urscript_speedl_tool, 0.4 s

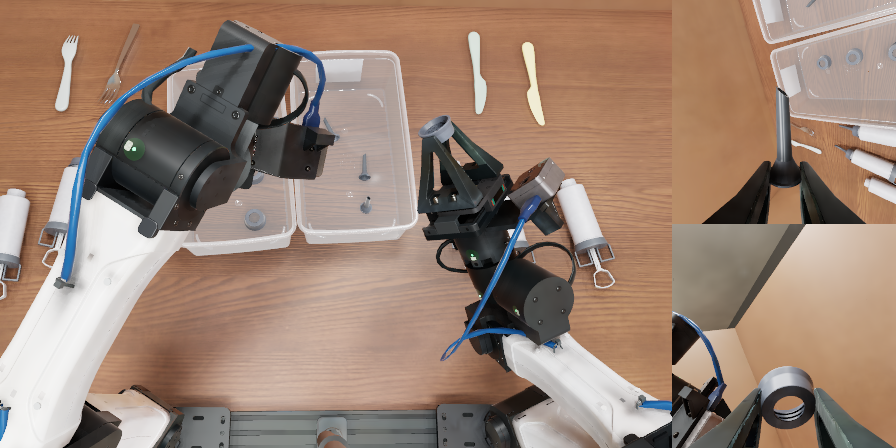R 128 514 265, -46 -58 67, 56 40 73, 33. L -88 542 304, -6 77 64, -20 62 -76, 18. Camera 892, 4 95 32, 100 -4 0

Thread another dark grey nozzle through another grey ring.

speedl(in_tool([-0.012, -0.021, 0.000, 0.04, -0.02, 0.06]), a=5) # right
rq_move(185) # right
speedl(in_tool([0.046, -0.075, -0.085, 0.32, 0.15, 0.65]), a=5) # left
rq_move(223) # left
